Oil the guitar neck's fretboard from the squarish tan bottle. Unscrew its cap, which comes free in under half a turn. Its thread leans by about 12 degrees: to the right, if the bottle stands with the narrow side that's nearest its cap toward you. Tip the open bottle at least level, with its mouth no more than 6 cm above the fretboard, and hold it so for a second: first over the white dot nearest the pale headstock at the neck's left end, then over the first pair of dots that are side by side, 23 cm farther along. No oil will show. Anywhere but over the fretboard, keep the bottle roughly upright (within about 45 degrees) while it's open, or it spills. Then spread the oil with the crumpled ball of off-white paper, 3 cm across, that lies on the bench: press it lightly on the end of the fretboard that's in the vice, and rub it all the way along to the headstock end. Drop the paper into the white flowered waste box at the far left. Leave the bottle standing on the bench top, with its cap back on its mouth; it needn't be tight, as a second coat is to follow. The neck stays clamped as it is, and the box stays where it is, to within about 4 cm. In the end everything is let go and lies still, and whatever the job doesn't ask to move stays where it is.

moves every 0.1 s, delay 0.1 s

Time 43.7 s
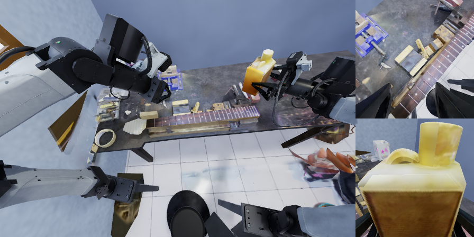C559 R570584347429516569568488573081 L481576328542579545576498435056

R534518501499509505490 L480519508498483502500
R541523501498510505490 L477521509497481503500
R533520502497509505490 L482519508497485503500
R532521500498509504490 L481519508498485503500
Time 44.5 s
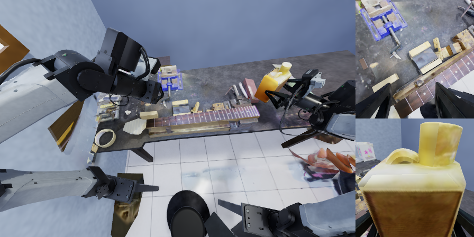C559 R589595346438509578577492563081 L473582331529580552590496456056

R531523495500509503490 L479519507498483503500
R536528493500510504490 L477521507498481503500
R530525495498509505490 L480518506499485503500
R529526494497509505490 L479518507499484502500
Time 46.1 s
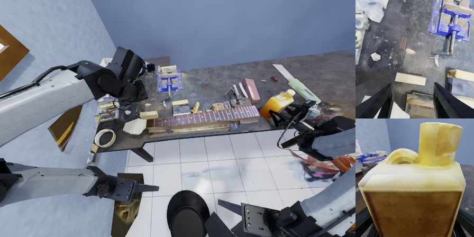C559 R606624339447504585585500553081 L448596340488583555594493532052

R514501506500506499490 L464529507497471504500
R513501505500506499490 L464527507497471504500
R510501504500505499490 L465527507496471504500
R507501503500504499490 L467524509497471504500
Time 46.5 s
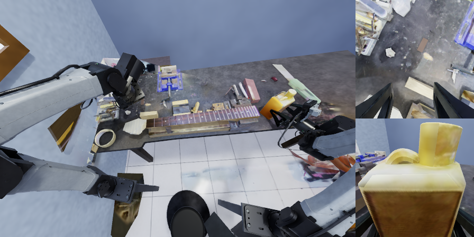C559 R607623340448504585586500552081 L440602342475585547584494554052

R504501502 L468521510499471503500
R502501501 L468521510499471503500
L467521509499471504500
L468522509499472504500
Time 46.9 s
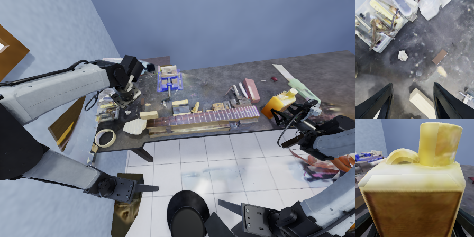C559 R609624340451504587587500549081 L431608344463586535565496576052

L468522508499472504500
L471526507499476504500
L476528506499480504500
L481528503498484504500
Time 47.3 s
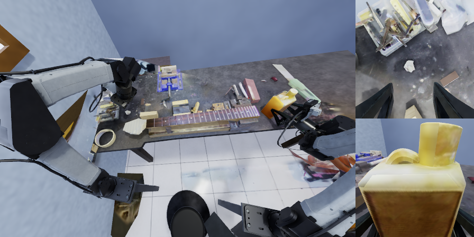C559 R609624341451504587587499549081 L422614348455587522540497592052

L484524503498488504500
L488517503499492504500
L490516502499495505500
L493517502498497505500
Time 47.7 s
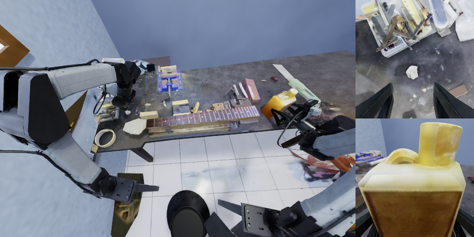C559 R609624341451504587587499549081 L419619348453587517529497596052

L492519500497497505500
L492520499497498505500
L492520498497498505500
L491521495496498505500
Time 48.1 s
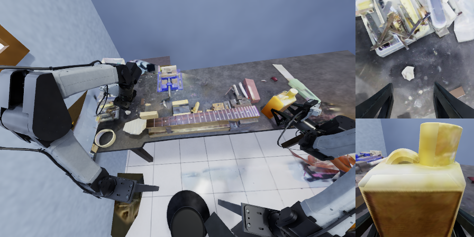C559 R609624341451504587587499549081 L419621350453587518528495596052

L490522493494498505500
L490521491494499506500
L490519491494499506500
L490517491494499506500
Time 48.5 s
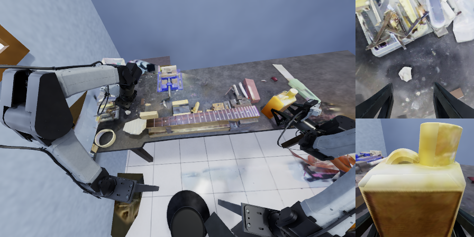C559 R609624341451504587587499549081 L419623351453587518527494596052

L491517491494499506500
L491517491494499505500
L491517491494499505500
L492513492495499504500
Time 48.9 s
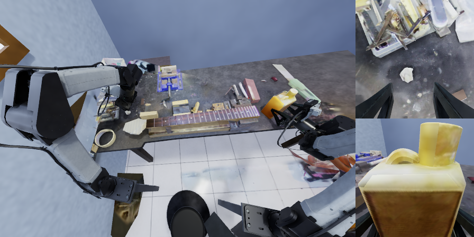C559 R609624341451504587587499549081 L418624350452586517527496596052

L495506496498500503500
L497502499
hold
hold
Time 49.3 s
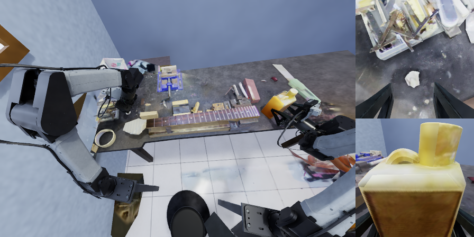C559 R609624341451504587587499549081 L417627349449585514526500596052

hold
hold
R500501500500500501518
R500501500500500501518
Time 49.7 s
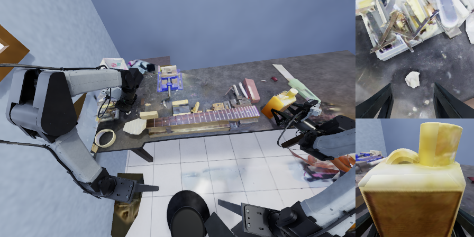C559 R609624341451504587587499549083 L417627349449585514526500596052

R500501500500500501513
R499498500
R499497501
hold
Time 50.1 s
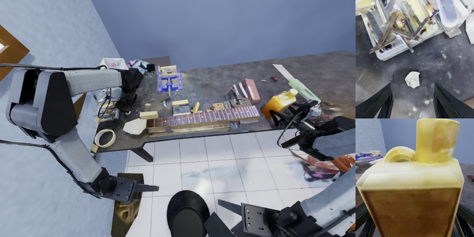C559 R609624340452504587588500548097 L417627349449585514526500596052

R504494492 L499505499500496502500
R509489483 L497509499500493504500
R512484476 L496514500501492505500
R510478475 L496513503503493504500
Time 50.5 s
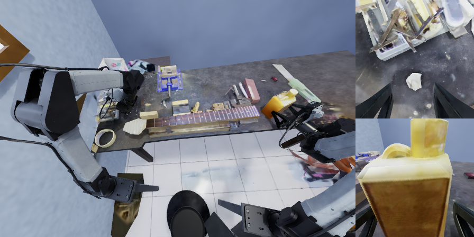C559 R612625338454505589589503546097 L416630348447584511523501597052

R506473478503497496500 L497509504503494504500
R503476481503496496500 L497507503503496503500
R501479484504496495500 L498506503502497503500
R500485487504497496500 L498505503502498502500
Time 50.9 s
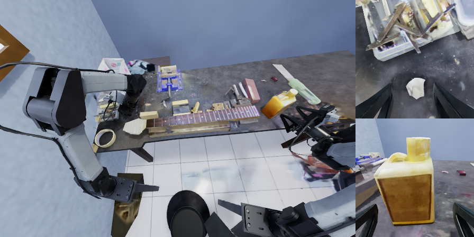C559 R617621331455505589589504545097 L415634348444582509518501598052

R499488488503498496500 L497507501
R499490489503499497500 L497507501
R500490490503499496500 L496508500
R500490491503500497500 L496508500
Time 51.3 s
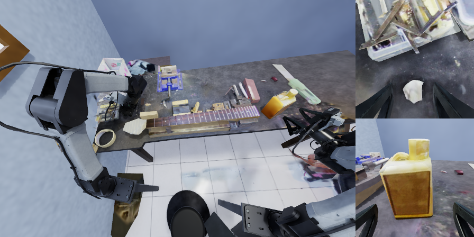C559 R618621328455505589590503544097 L414636349443582510517500599052

R500491491502500497500 L496508499
R499491493502499497500 L497505499
R498490496502498497500 L498502499
R497488497503498497500
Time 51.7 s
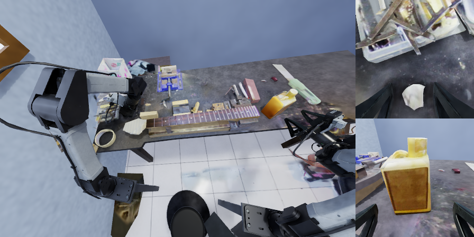C559 R619622326457505590590503543097 L413638349443582510516499599052

R496488498503498497500
R496489498502498497500
R496490497501498498500
R497490498502498497500
